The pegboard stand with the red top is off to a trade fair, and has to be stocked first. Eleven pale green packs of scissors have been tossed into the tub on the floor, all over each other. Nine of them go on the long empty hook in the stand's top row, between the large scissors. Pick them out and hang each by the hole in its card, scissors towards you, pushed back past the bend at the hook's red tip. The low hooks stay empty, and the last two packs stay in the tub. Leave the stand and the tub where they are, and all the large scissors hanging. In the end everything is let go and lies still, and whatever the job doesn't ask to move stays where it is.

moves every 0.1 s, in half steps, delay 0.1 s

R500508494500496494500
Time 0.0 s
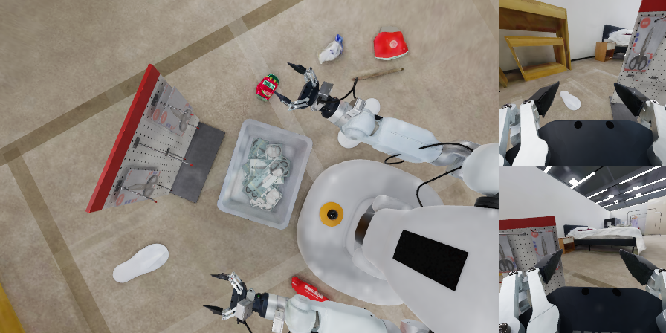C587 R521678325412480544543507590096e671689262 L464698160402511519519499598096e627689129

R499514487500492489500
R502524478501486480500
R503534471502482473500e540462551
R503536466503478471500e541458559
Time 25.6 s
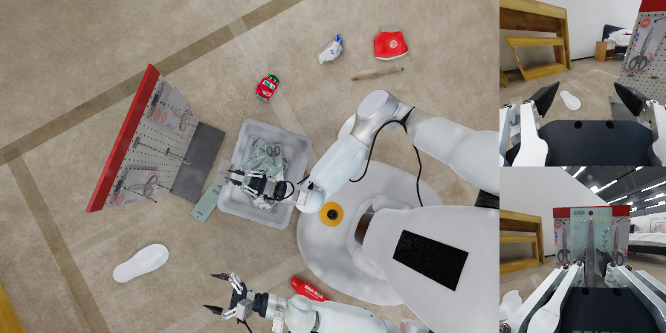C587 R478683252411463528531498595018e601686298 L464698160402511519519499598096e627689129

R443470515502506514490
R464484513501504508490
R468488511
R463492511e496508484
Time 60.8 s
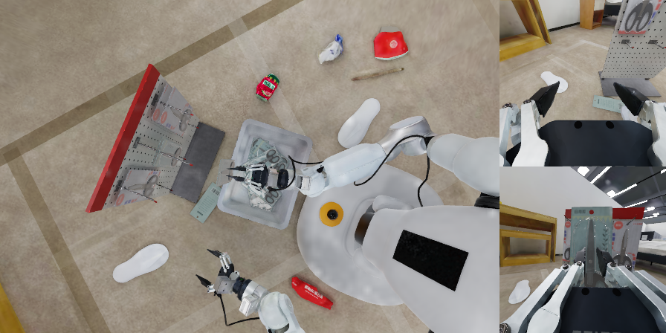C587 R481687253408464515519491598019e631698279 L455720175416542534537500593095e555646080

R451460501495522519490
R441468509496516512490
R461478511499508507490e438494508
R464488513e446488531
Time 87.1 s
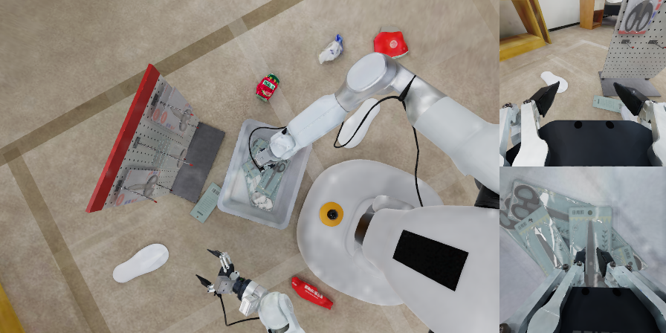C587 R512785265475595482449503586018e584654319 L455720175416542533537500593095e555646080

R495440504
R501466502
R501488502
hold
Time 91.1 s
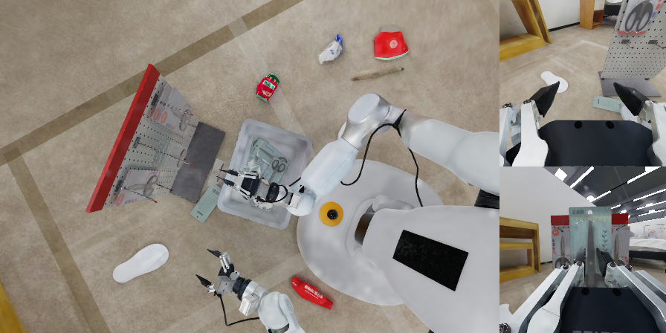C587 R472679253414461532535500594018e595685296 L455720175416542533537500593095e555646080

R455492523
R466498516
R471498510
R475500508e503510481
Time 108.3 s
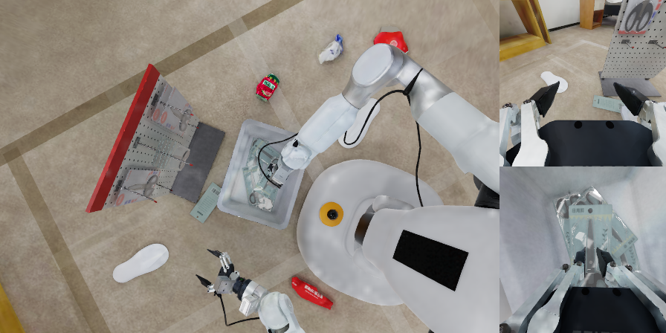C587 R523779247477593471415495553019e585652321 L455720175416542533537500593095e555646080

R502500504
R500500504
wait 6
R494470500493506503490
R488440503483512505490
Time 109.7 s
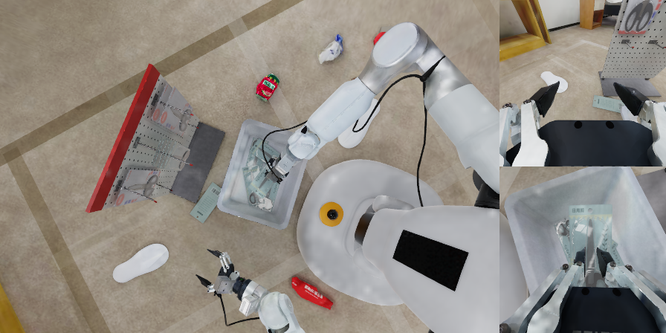C587 R517760249460583461426495567019e598646329 L455720175416542533537500593095e555646080

R475436497481524523490
R473438498481524523490
R471436499482526525490
R473438498482526525490
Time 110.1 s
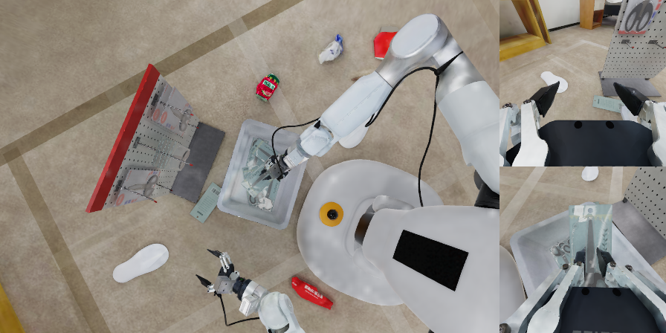C587 R509746249436567461442492581019e609647332 L455720175416542533537500593095e555646080

R474438495482524525490
R472438496485524526490e537524496
R471436499485524526490e532530493
R472436496485524526490
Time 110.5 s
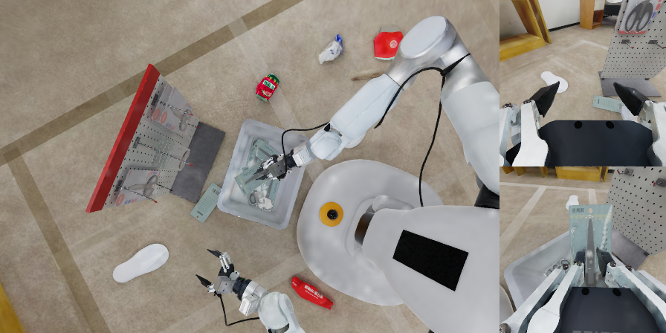C587 R504734250421551467457492590019e614650332 L455720175416542533537500593095e555646080

R471436497487524527490
R471436492488524529490
R469436489488524529490
R470438491490522528490
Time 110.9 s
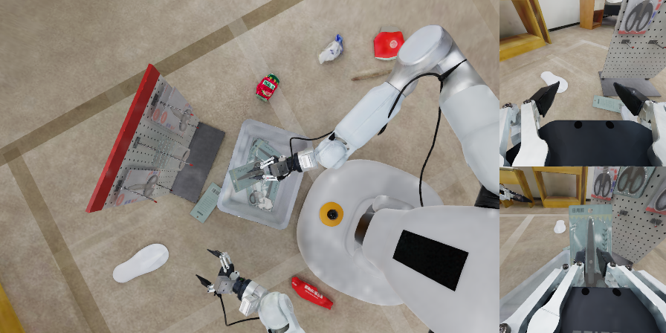C587 R496719251406528482479492597019e615657328 L455720175416542533537500593095e555646080

R469436489491522530490
R468436491492524529490e489558463
R468440491494524528490e486562456
R467438494495524530490
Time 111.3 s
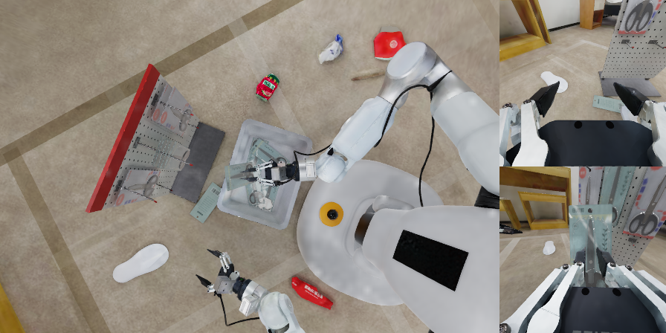C587 R490705251400507498498492600019e612667322 L455720175416542533537500593095e555646080

R467440494497524529490
R467442494499524529490
R467440494498524531490
R466440497498524531490
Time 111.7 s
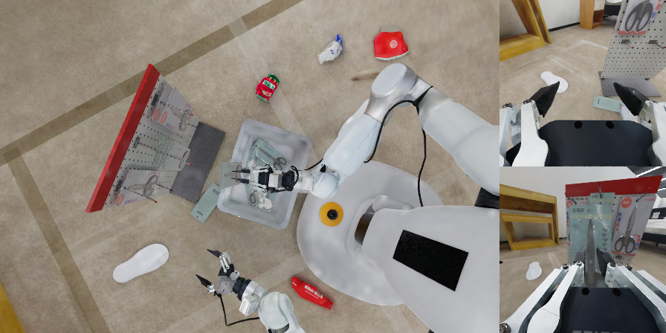C587 R485694252402487514515494599019e607676312 L455720175416542533537500593095e555646080

R464442497499524529490e475560424
R462440498499524529490e480562413
R460460508498520520490
R459478510497512510490
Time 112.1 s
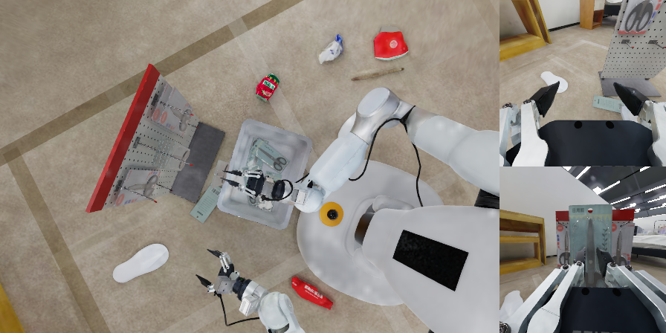C587 R477683252409469529531498595019e602685300 L455720175416542533537500593095e555646080

R463482511499506507490e493520466
R471482510499504507490e502520467
R478492509498506505490
R486496503
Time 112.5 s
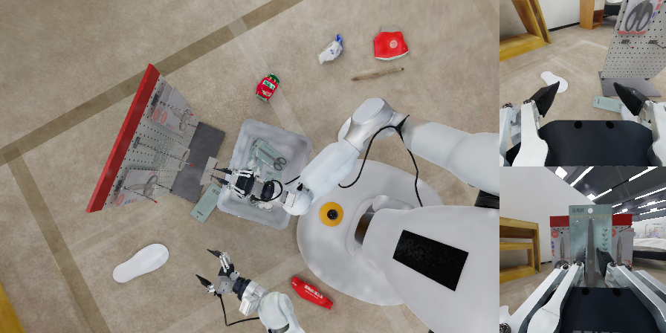C587 R471680254412465533535500594019e599688294 L455720175416542533537500593095e555646080

R488496503
R487494505e506508489
R484494504e507510486
R487498505
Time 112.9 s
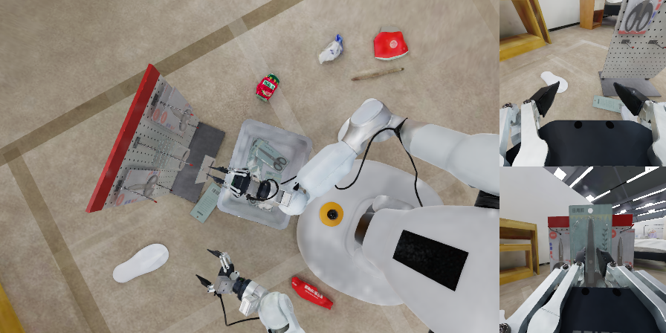C587 R469678255412465533535500594019e599689292 L455720175416542533537500593095e555646080

R487500505
R488500503
R494498500
R497498499
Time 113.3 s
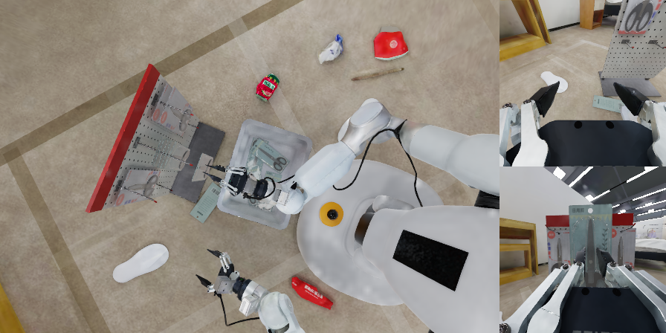C587 R467679256412465533535500594019e598689291 L455720175416542533537500593095e555646080

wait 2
R494500500
R488504503
R486504503
R485504506
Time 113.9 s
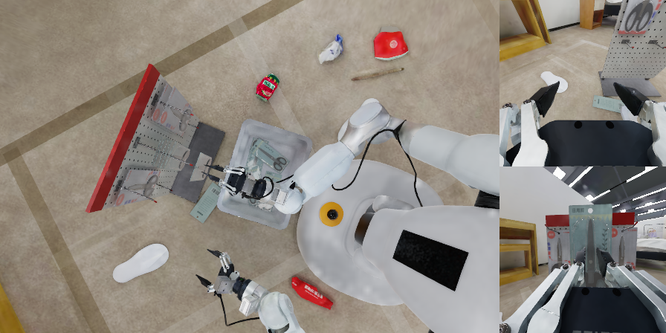C587 R465679257412465533535501594019e597689291 L455720175416542533537500593095e555646080

R487504505
R487504505
R486506503
R484504504
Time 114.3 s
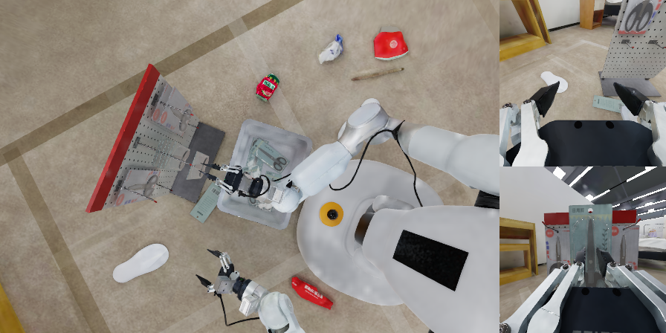C587 R463680258412465533535501594019e596689290 L455720175416542533537500593095e555646080

R485504506
R487504505
R493504503
R496502502
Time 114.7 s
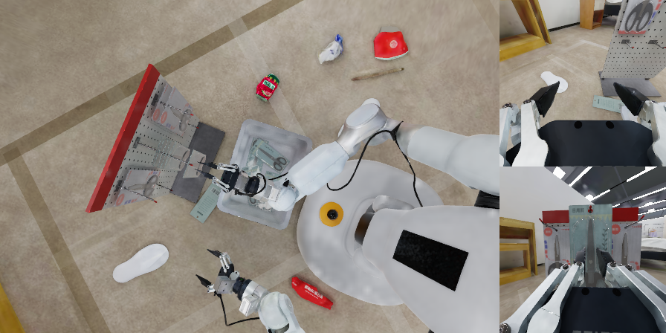C587 R461681258412465533535500594019e595688290 L455720175416542533537500593095e555646080

hold
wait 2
R488502503
R480504508
R464502517
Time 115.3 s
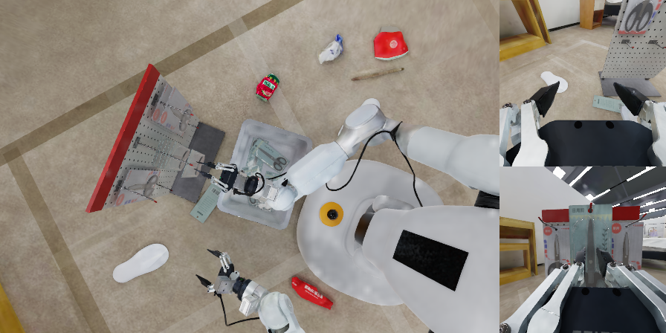C587 R459682259412465533535501594019e593688289 L455720175416542533537500593095e555646080

R454502521
R456498520
R463500515
R480500508500500500514
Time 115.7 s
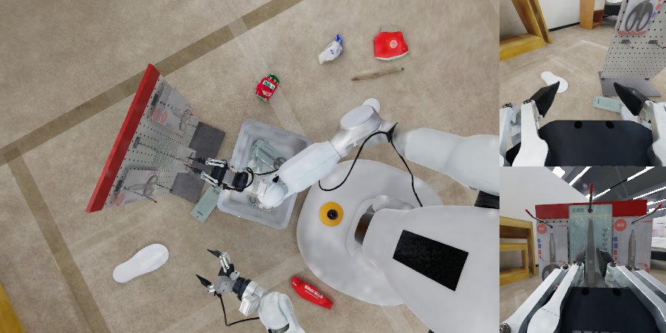C587 R451682263412465533535501594019e589687288 L455720175416542533537500593095e555646080

R493500503500500500514
R498500501500500500512
R500502500500500500505
hold
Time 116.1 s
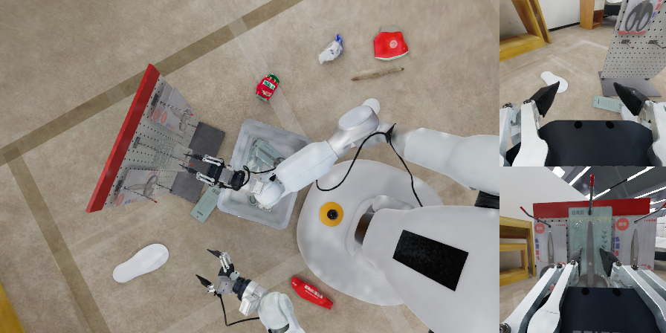C587 R450682263412465533535501594031e588686288 L455720175416542533537500593095e555646080

hold
hold
hold
R517506493500500500540
R536510487499500498540
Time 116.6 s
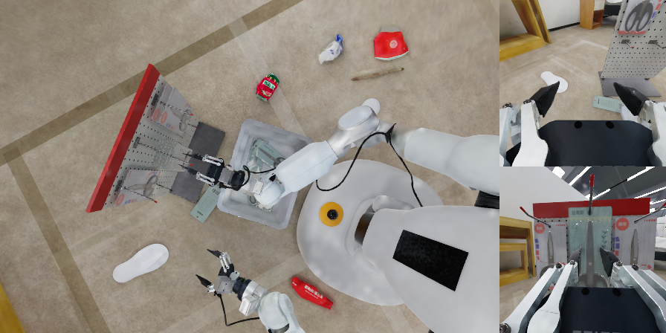C587 R450682263413465533535501594041e589687288 L455720175416542533537500593095e555646080

R554528484497502493540
R562538488495502487535
R558538489495502487524
R554546500492502481514
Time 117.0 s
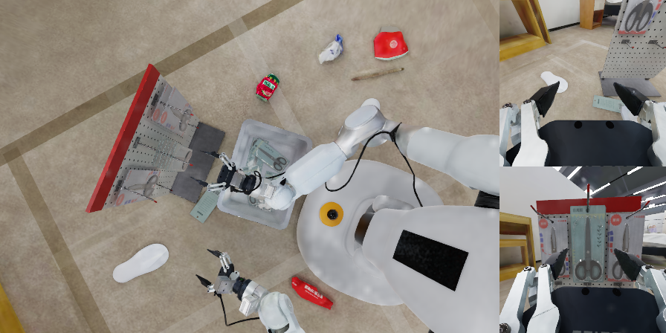C587 R461688260411472535537501593091e596689289 L455720175416542533537500593095e555646080

R549556508488504477505
R545552510489504479500
R541550511489504479500
R543556515489506474500
